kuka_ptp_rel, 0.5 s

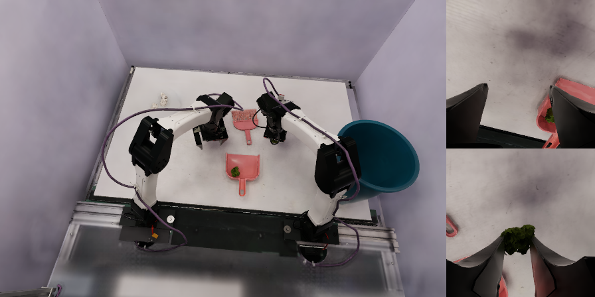R joints 29 106 82 -52 24 42, 349 -167 88, 38 -26 -89, -31 -94 14, 27. L joints -35 114 90 -62 -10 -55, 309 100 70, 16 12 -98, 36 -93 -6, 74. Camera -161 19 947, 46 3 -89, 8 -100 1

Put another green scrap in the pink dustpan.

R: PTP_REL {A1 2.83, A2 -0.06, A3 0.40, A4 -0.79, A5 -4.35, A6 -6.14}
R: GRIP(25.3)
L: PTP_REL {A1 8.68, A2 1.26, A3 1.59, A4 0.66, A5 0.18, A6 4.13}
L: GRIP(74.7)
